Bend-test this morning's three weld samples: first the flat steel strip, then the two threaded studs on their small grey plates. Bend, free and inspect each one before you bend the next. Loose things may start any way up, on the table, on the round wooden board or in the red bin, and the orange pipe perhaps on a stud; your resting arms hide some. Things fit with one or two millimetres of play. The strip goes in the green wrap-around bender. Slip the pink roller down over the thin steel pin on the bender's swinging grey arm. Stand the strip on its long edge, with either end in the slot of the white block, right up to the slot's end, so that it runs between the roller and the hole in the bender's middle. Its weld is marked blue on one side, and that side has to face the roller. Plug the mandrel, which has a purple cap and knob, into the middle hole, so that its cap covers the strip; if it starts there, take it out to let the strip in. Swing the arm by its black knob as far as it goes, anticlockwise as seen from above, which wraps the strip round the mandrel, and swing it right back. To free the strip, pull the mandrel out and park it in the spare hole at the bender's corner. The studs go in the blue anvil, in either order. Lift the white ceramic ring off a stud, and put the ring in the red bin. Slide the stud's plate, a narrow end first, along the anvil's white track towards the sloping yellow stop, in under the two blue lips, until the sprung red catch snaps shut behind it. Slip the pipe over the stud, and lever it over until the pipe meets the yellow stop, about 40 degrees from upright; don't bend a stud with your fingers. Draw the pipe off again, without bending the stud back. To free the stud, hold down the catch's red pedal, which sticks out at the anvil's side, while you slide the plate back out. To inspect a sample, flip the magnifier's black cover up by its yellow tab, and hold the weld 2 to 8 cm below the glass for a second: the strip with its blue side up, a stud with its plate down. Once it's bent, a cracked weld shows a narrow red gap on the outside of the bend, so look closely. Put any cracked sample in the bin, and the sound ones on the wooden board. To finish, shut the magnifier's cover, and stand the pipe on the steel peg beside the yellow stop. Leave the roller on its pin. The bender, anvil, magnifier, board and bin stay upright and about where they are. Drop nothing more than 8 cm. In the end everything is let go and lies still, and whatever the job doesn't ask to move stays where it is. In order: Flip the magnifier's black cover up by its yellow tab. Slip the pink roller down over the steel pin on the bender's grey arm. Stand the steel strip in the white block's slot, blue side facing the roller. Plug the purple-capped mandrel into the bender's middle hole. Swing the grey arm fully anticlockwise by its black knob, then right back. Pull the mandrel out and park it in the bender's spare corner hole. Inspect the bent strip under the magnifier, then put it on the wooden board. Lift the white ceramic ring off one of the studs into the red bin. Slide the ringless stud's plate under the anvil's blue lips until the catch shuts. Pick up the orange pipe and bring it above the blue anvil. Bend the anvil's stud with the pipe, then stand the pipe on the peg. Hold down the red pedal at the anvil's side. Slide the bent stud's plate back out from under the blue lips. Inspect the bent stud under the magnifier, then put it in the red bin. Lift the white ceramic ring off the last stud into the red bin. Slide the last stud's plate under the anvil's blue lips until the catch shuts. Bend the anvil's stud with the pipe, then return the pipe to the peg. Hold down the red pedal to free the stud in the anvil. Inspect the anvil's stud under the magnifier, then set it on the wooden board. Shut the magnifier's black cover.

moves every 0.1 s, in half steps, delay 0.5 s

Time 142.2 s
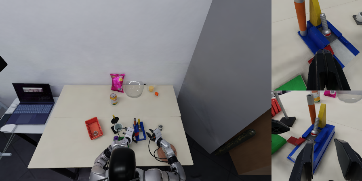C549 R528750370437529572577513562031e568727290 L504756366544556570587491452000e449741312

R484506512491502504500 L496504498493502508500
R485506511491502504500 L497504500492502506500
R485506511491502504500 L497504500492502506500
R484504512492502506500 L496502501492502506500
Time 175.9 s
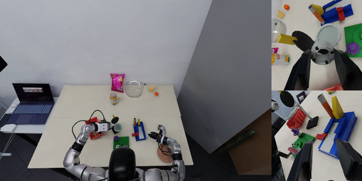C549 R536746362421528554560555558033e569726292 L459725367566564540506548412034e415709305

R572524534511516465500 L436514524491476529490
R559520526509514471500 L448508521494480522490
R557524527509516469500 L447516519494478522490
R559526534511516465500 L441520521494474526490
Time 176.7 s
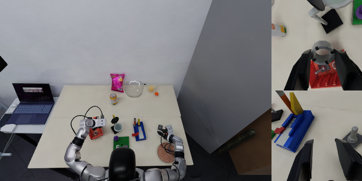C549 R554754371441544568581526553033e569724296 L444730373536584540508540409034e417704310

R516502501502504493500 L435542523499460526490
R513498501 L439544522501460522490
R510498500 L443546520503460520490
R512500499 L444548519503458518490
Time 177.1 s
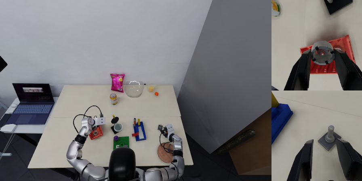C549 R561759377457549575588506546033e568726298 L435735376516590540516538409034e419704313

R510498500 L454548511502468513490
R507498500 L466542508503478510490
R506500501 L475520506505488506490
R504500499 L484516505504492505490
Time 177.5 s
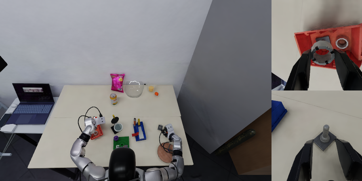C549 R562759378460550577589503545033e567726298 L426746380494592538530538413034e423707317

L486516505504496502490
L488518504504496502490
L489508505
L493506508
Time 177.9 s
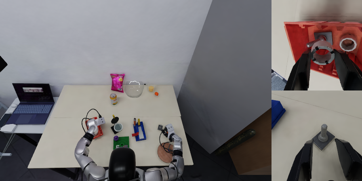C549 R563759378461550577590502545033e567726298 L422755381484592536539539417034e426711319

L495506506
L495510504
L492510503
L494510505
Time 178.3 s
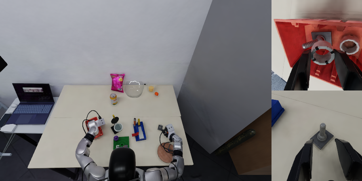C549 R563760378461550577590501544033e567726298 L421759380482592536540540418034e426713319

L494506505
L494502505
L494496505
L495496504
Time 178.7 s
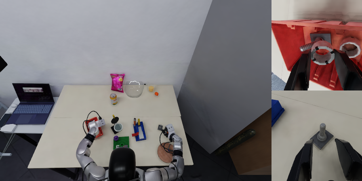C549 R563759378461550577590501544033e567726298 L421761380482591536540541418034e427715319

L495494504
L495494504
L495496504
L497496502
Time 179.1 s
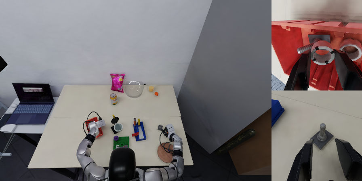C549 R563759378461550577590501544033e567726298 L421763381482591537540541418034e427715319

L498496501
L501496502
hold
hold
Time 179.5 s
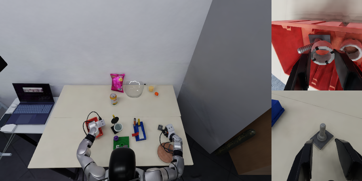C549 R563759378461550577590501544033e567726298 L420763381482591537541541419034e427715319

hold
R491512519 L500498500500500500516
R483524535497498500500 L500498500500500500516
R481530539 L500500500500500500513
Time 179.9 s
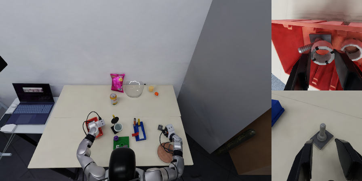C549 R563759378461550577590501544033e567726299 L420763381482591537541541419034e427715319

R484536529
R485532521 L502486493
R487524519 L506472488
R490516510 L510462483
R494510505 L513462483
